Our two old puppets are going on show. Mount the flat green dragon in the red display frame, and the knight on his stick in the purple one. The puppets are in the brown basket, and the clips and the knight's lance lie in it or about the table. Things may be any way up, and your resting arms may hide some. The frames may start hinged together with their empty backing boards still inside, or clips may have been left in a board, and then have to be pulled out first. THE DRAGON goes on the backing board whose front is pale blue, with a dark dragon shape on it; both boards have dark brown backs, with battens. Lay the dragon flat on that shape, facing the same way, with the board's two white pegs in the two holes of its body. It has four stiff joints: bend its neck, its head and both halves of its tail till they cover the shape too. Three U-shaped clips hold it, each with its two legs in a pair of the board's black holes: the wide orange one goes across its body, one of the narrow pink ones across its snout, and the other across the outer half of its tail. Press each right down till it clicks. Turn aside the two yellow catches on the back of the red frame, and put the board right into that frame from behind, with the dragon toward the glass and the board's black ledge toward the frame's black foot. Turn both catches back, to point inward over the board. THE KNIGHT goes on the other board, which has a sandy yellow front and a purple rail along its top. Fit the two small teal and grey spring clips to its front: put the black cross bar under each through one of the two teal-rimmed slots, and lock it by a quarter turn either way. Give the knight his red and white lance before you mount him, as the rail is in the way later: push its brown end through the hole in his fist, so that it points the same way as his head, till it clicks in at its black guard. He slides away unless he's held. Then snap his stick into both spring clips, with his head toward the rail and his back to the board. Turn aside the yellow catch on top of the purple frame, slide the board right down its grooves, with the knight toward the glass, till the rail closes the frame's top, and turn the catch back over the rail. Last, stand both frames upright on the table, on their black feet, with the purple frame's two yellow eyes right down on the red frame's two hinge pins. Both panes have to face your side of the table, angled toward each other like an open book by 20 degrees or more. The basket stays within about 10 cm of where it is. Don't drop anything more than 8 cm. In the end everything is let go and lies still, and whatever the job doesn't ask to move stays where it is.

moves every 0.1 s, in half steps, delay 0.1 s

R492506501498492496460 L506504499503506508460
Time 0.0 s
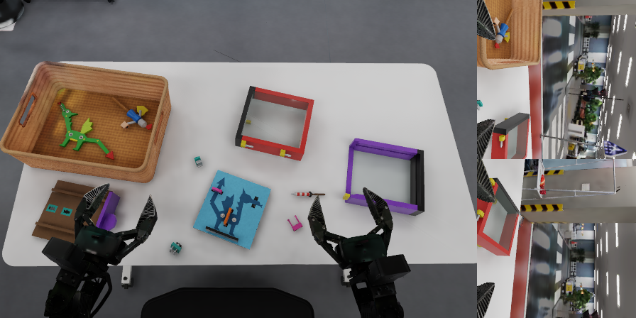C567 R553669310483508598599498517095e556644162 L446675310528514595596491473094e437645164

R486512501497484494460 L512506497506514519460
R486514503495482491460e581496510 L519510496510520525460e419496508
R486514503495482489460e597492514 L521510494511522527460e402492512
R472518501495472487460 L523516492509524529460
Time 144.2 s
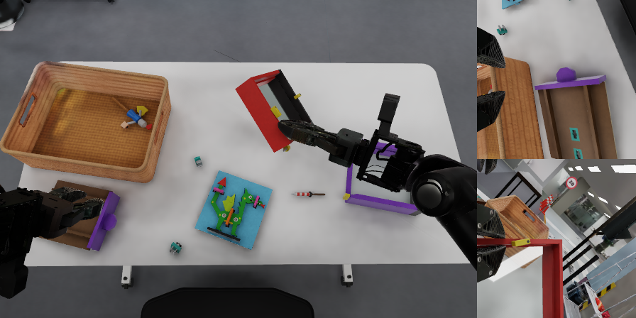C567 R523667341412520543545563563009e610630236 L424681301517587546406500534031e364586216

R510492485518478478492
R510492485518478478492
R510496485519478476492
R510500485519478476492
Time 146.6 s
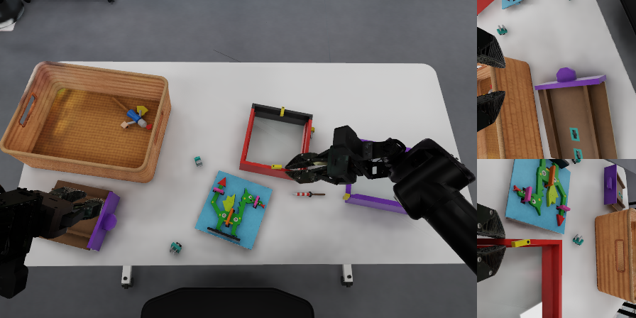C567 R532705328424564513518501598009e606630243 L424681301517587546406500534031e364586216

R498504500
hold
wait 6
R500504500
R500510500
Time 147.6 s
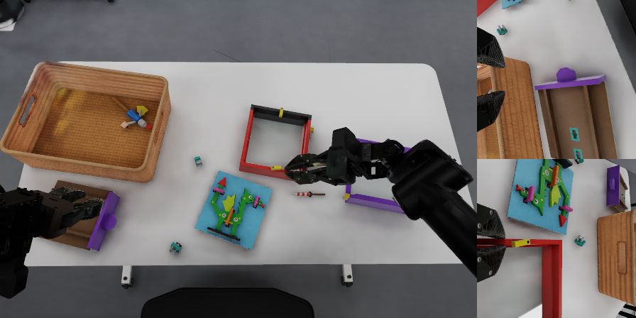C567 R532706328424564513517500599009e606631243 L424681301517587546406500534031e364586216

R500512500
R502516498500500502492
R502520496
R505520494
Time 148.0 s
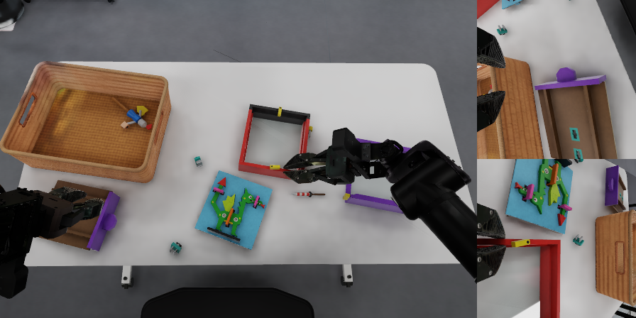C567 R531706329423562513516499599009e605631244 L424681301517587546406500534031e364586216

R507518495
R507518493
R507518493
R507518493
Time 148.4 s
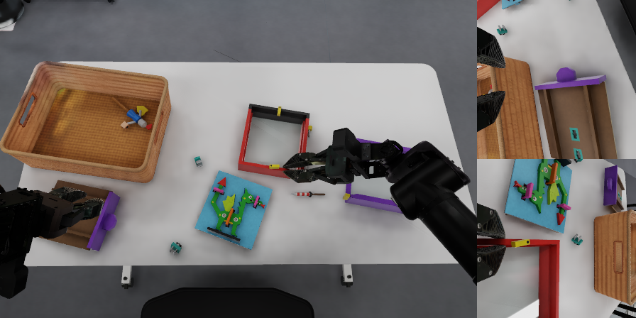C567 R531706329422562514516499599009e604632244 L424681301517587546406500534031e364586216

R507518493
R507518493
R507518493
R507518493
R507518493
R507518493
R507518493
R507518493
R507518493
R505514494498500498492
R502508496
R502504498498500500492
R500500498
R500502498500500500517
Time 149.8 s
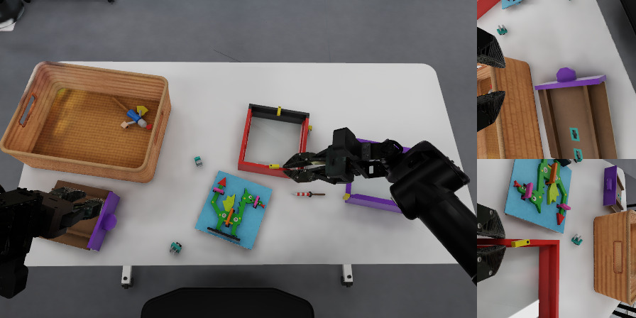C567 R531706329422561513516499599009e604632244 L424681301517587546406500534031e364586216

R500504498500500500517
R502504498500500498515
R504506498498502498507
R504506498
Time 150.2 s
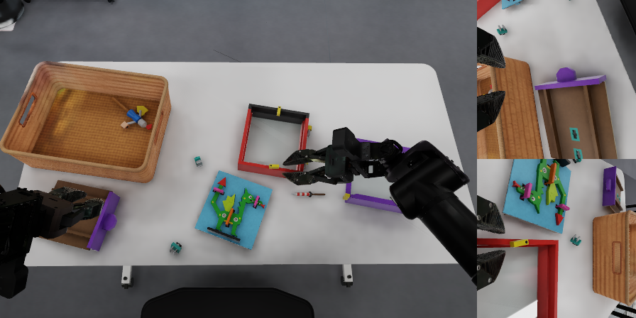C567 R530706329422561513516499599024e604632244 L424681301517587546406500534031e364586216

R504506498
R504504498
R504504498
R523486494
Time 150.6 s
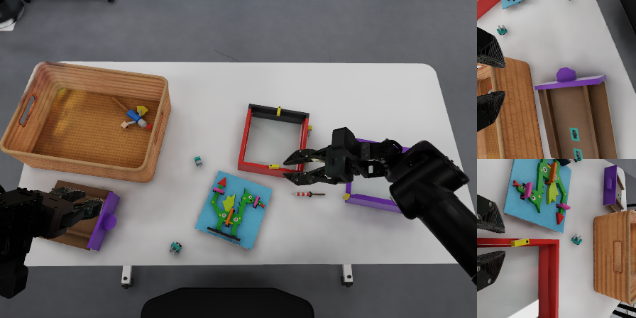C567 R530706329422562514516499599025e604631244 L424681301517587546406500534031e364586216

R541468492
R535466495499496488500
R514470497500490478500
R486472503501486472500
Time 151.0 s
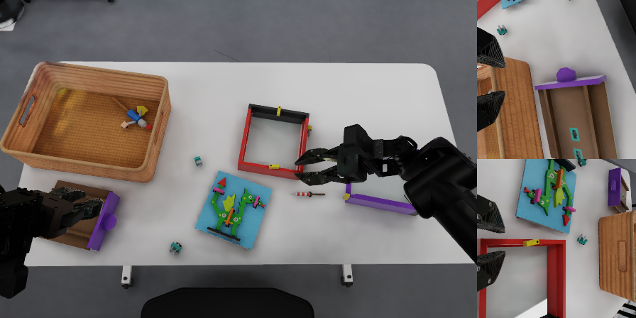C567 R537702328426567512515499599025e608628243 L424681301517587546406500534031e364586216

R477482506499486468500
R465484505499484468500
R461482506501484470500
R465484507501484470500
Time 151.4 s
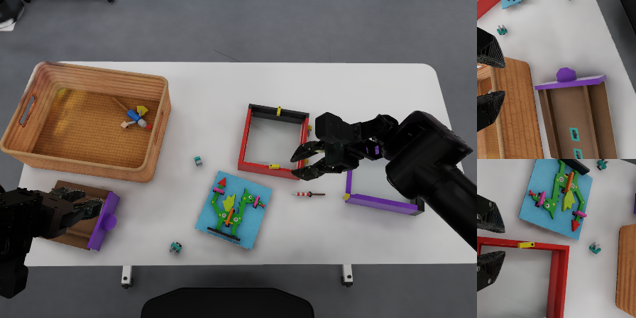C567 R534699329443582505506498600025e606624250 L424681301517587546406500534031e364586216

R469486505499486472500
R478490504500492482500
R481490504502492484500
R486494503500492482500
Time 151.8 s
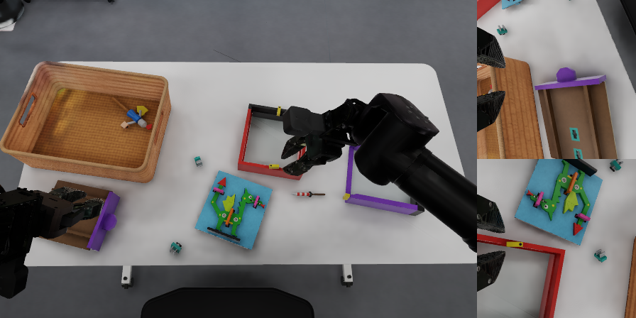C567 R530698329458591501498498600025e600622259 L424681301517587546406500534031e364586216

R478490504500492484500
R486494503499494488500
R486494503499494486500
R486494503500494484500
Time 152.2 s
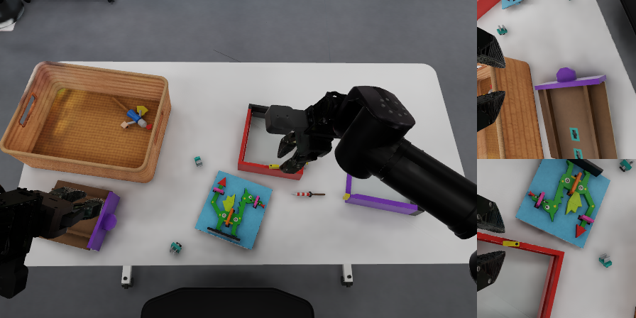C567 R527697330469595499494499600025e596620264 L424681301517587546406500534031e364586216

R486494503501494490500
R494498501
hold
hold
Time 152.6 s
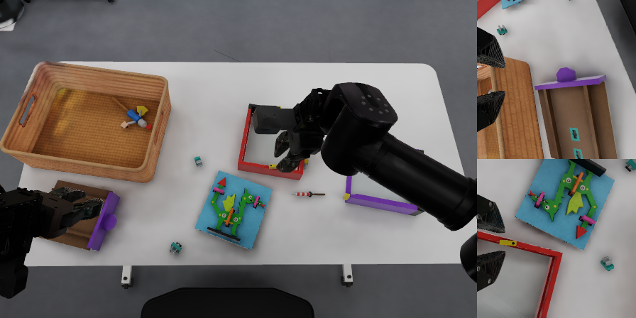C567 R525696330474597498491500600025e593619267 L424681301517587546406500534031e364586216

hold
R496512502500508502500
R490522501500516502500
R490520495498512502500
R488516495498508504500
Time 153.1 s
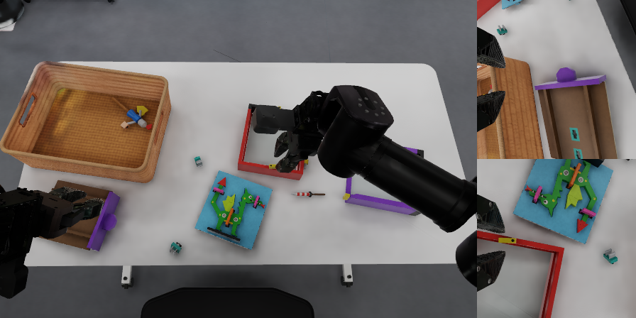C567 R525699331474597500497499600025e592621267 L424681301517587546406500534031e364586216

R492516499500508504500
R492518497500508502500
R494512495
R492510497
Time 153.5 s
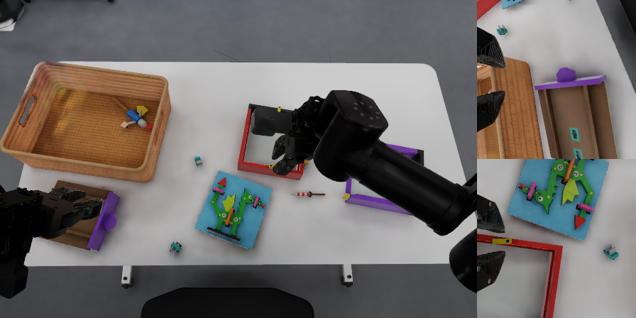C567 R524701330473596501503500600025e591623266 L424681301517587546406500534031e364586216

R494514499
R492516497
R496512498
R496506498500502502475
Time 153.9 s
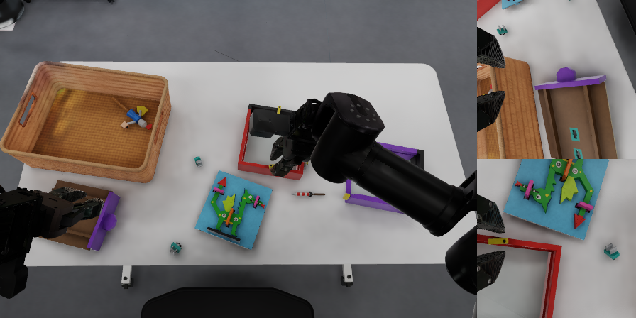C567 R523703331473596501503500600025e590624266 L424681301517587546406500534031e364586216

R498504498500502500475
R498502496498500500483
R498500498500500500493
R498502498500500500493
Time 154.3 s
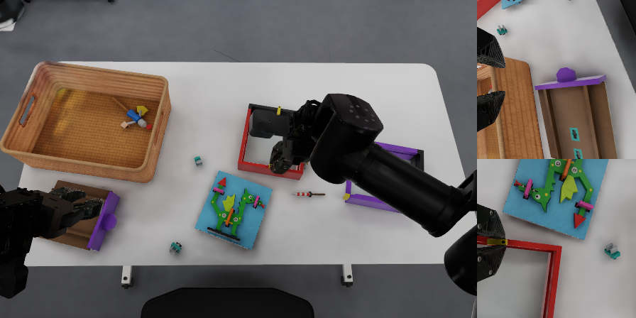C567 R523704330473596501504500600008e590624266 L424681301517587546406500534031e364586216

R498500500500500500493
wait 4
R500500500500508500493
R500500498500514500493
R498500498500520502493
R498500498498524502493
R498500498498520502493
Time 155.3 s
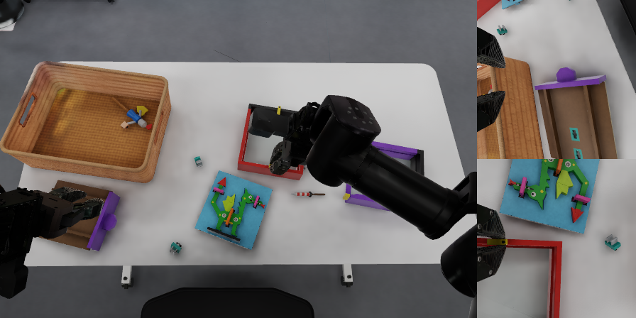C567 R523704330473596504515500599008e589626265 L424681301517587546406500534031e364586216

R498500498500516500493
R498502498500510500493
hold
hold
